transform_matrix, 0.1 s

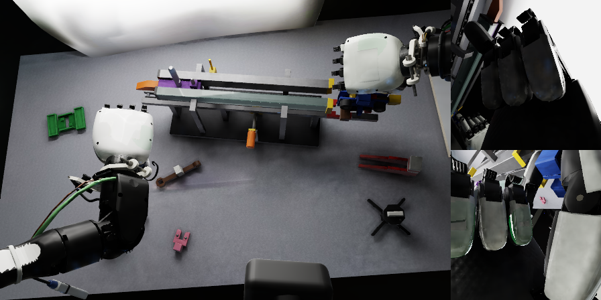R 481 -140 170, -35 0 -94, -6 -100 2, 20, tips 48 96 68, 50 50 73, 23 76 8, 36 74 -7, 49 74 -22. L 344 275 179, 31 -21 -93, 95 11 29, 30, tips 27 -107 64, 26 -52 67, 13 -81 2, 28 -79 -10, 44 -78 -23. Camera 142 22 852, 28 12 -95, 7 -99 -11
right matrix: 0.934 -0.065 -0.352 0.481 -0.068 -0.998 0.003 -0.140 -0.351 0.021 -0.936 0.170; gripper: 0.020; thumb: 0.048 0.096 0.068; index: 0.050 0.050 0.073; middle: 0.023 0.076 0.008; ring: 0.036 0.074 -0.007; little: 0.049 0.074 -0.022
left matrix: -0.045 0.950 0.308 0.344 0.970 0.114 -0.213 0.275 -0.237 0.289 -0.927 0.179; gripper: 0.030; thumb: 0.027 -0.107 0.064; index: 0.026 -0.052 0.067; middle: 0.013 -0.081 0.002; ring: 0.028 -0.079 -0.010; little: 0.044 -0.078 -0.023

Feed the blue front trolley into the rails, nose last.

right matrix: 0.934 -0.060 -0.353 0.480 -0.063 -0.998 0.003 -0.131 -0.353 0.019 -0.936 0.170; gripper: 0.000
left matrix: -0.047 0.950 0.308 0.344 0.970 0.117 -0.213 0.275 -0.238 0.289 -0.927 0.179; gripper: 0.035; thumb: 0.027 -0.106 0.064; index: 0.026 -0.052 0.066
